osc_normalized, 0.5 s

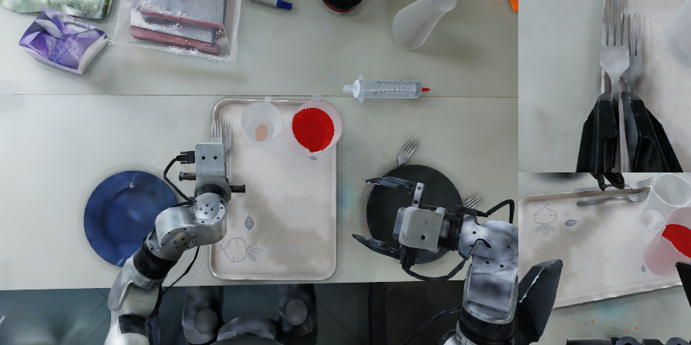R 261 -207 194, 27 74 -61, 96 -27 10, 82. L 365 35 40, 63 -5 -77, -7 -100 1, 5. Camera 301 -15 722, 5 -5 -100, -6 -100 5

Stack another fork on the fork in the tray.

[0.005, -0.006, -0.010, -0.014, 0.002, -0.037, -1.00, -0.001, -0.032, -0.007, 0.000, 0.000, 0.000, 1.00]
